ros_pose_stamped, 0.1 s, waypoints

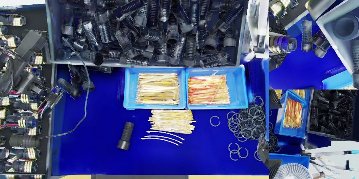R 271 -337 206, 79 21 -57, 24 -97 -2, 103. L 333 308 91, -15 -36 -92, -48 -79 39, 37. Camera 209 42 975, 18 1 -98, 7 -100 0
right_pose: {position: {x: 0.2712, y: -0.3372, z: 0.2055}, orientation: {x: -0.880, y: -0.104, z: -0.459, w: 0.064}}
right_gripper: {position: 0.1030}
left_pose: {position: {x: 0.3334, y: 0.3076, z: 0.0913}, orientation: {x: 0.946, y: -0.257, z: -0.026, w: 0.198}}
left_gripper: {position: 0.0366}

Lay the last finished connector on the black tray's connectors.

left_pose: {position: {x: 0.3786, y: 0.3654, z: 0.1541}, orientation: {x: 0.895, y: -0.426, z: -0.012, w: 0.133}}
left_gripper: {position: 0.0000}
